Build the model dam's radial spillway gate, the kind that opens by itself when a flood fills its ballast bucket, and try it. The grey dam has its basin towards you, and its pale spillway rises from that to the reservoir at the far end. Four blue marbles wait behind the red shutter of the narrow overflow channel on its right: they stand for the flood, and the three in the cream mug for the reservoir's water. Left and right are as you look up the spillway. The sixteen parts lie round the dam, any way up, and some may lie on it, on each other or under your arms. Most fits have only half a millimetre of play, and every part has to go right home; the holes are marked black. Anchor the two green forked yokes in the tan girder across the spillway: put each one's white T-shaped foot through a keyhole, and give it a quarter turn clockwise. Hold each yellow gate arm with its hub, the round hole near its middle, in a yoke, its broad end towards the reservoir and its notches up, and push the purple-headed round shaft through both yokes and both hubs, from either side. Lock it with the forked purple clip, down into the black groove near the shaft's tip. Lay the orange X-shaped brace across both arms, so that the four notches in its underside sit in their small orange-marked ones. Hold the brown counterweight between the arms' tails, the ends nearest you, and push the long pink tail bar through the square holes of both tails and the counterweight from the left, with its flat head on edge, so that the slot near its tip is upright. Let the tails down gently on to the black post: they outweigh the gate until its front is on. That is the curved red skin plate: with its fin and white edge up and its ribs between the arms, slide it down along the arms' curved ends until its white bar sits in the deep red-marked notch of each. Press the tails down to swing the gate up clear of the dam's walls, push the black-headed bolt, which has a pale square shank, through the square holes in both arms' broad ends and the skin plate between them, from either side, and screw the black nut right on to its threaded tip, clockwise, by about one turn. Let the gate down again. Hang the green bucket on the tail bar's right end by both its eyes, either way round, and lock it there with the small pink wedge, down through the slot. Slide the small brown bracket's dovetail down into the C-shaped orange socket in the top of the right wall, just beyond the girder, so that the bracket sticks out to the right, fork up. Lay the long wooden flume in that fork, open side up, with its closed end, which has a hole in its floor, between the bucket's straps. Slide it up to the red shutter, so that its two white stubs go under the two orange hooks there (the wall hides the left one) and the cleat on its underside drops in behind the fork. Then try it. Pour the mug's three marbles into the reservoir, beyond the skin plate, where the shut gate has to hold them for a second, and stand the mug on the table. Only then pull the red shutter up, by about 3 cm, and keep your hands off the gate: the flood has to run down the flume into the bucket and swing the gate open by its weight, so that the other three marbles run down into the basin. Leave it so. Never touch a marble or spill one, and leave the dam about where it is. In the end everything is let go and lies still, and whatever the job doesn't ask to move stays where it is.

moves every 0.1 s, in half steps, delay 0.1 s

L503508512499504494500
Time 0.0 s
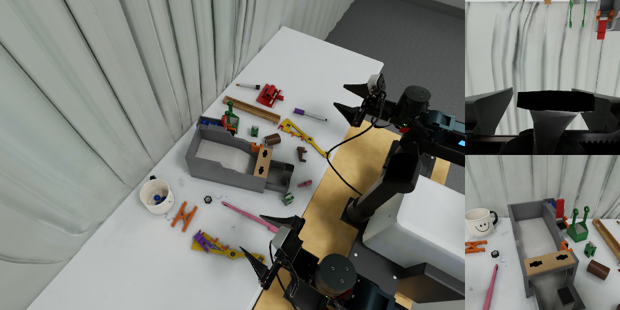C559 R582659402416509554446499416084 L510658297418509557443500418084

L506516526499508488500
L517534553494516474490
L525544574491520467490
L540558589487524463487
L551566594483524463492
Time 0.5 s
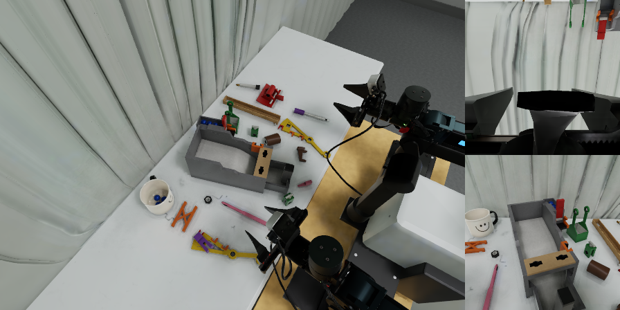C559 R582659402416509554446499416084 L515669309431530566433506426073

L562572589479522470489
L568576582478520476492
L574580568474518482489
L580582559475516486492
L578580543475514494491
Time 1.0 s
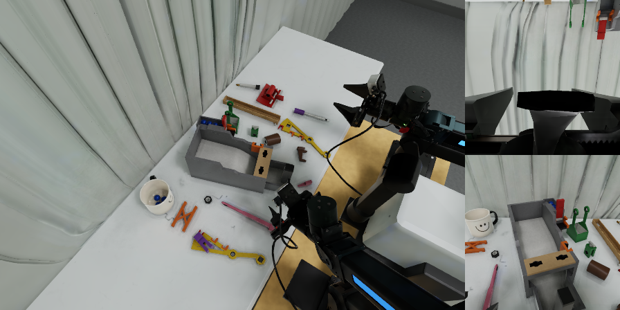C559 R582659402416509554446499416084 L534690328456561566420508441055

L575576529478514498494
L552552517486508499495
L531532509492504501500
L511514505
L500504502
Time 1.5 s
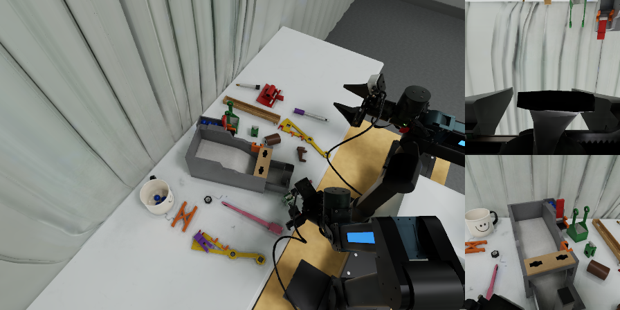C559 R582659402416509554446499416084 L548705333465572561414501449046

L496498500
hold
hold
L496500498
L496500498
hold
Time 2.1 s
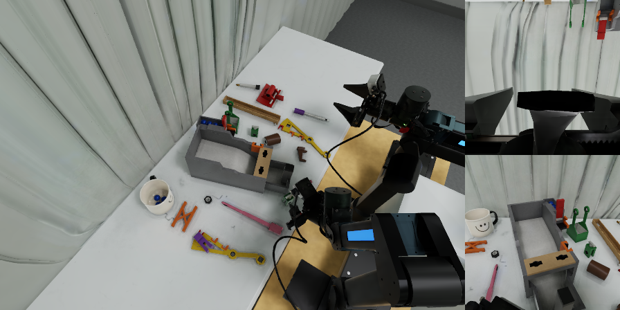C559 R582659402416509554446499416084 L548705333465571561414501449046

hold
L495506507
L491514513
L488520519
L488522523
L490518523
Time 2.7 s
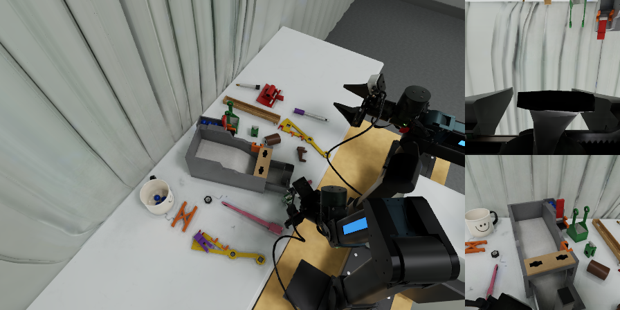C559 R582659402416509554446499416084 L546708335464572559415500448046

L493510517
L495510512
L497512510
L497512510
L495512511
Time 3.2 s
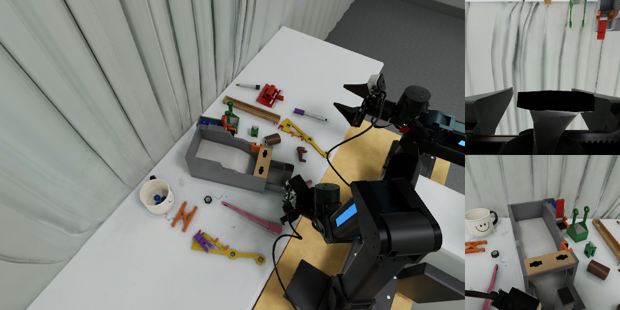C559 R582659402416509554446499416084 L544711338464571560415501448046

L497510506
L499508506
L497510508
L498508504
L500504500
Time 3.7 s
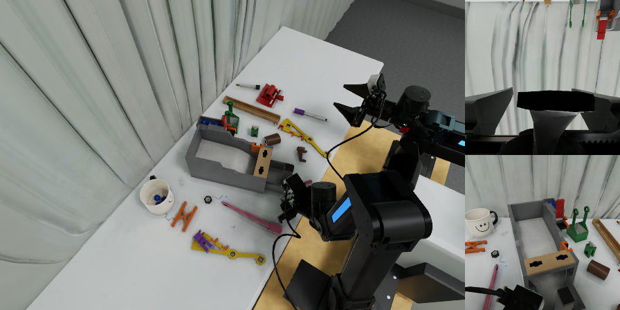C559 R582659402416509554446499416084 L543713340464571560415501448046

L502502500500502500460
L502504498498502500460
L502504498498502500469
L502504498498502500475
L502504496498502500475
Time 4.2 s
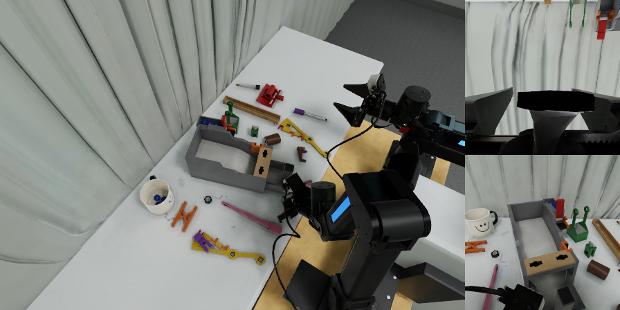C559 R582659402416509554446499416084 L543713341464571561415501448026

L502504496498502500475
L502504498
L502504498
L500504496
L500504496
L502504498
L502504498
L502504498
L502504498
L502504498
L502504498
L502504498
L502504496
L502504496
L502504496
L502504498
L502504498
L502504496
L502504496
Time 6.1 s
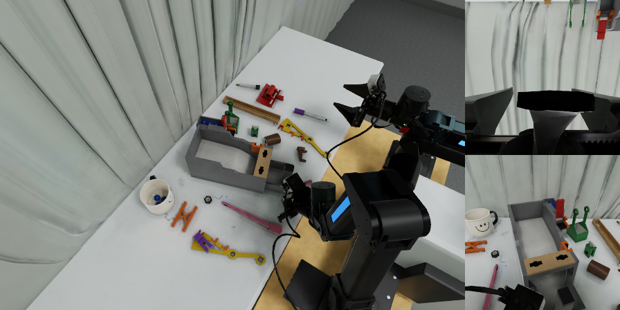C559 R582659402416509554446499416084 L543713341464570561414501448026

L502504496
L502504496
L502504496
L502504498
L502504498
L502504498
L502504498
L502504496
L502504496
R496496496497496494500 L502496498
R491492493495492490500 L502488498
R481474486490482481493 L494470497498496498490
R470460481486474475493 L486452497502492498490
R458458478479466470490 L459448492509476493490
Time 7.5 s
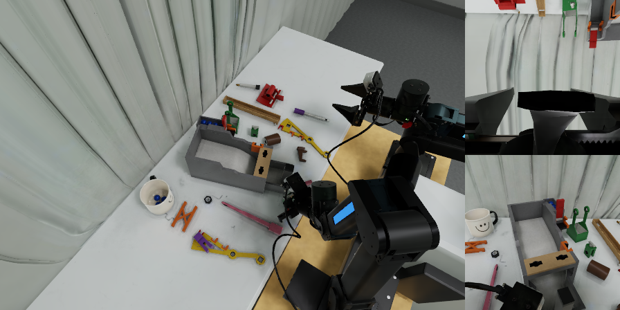C559 R579658400414521547452499412080 L543709340464572560415501448026

R450462476473462466493 L436452484513462489490
R442466483469462467490 L410448478523446484490
R437470488465462469493 L395442473533438483490
R433476496459462474490 L393436470539434482490
R430478500454462478492 L399432469543436484490
